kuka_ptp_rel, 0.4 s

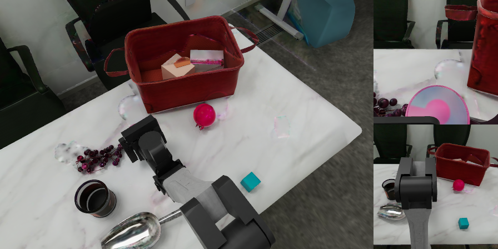R joints -19 112 54 37 0 0, 484 -165 49, 88 -30 -37, -32 -95 0, 68. Camera 170 19 771, 27 -39 -88, -82 -57 0

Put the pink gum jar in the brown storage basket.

PTP_REL {A1 -2.42, A2 -6.49, A3 6.23, A4 -13.70, A5 0.77, A6 -0.51}
GRIP(27.2)
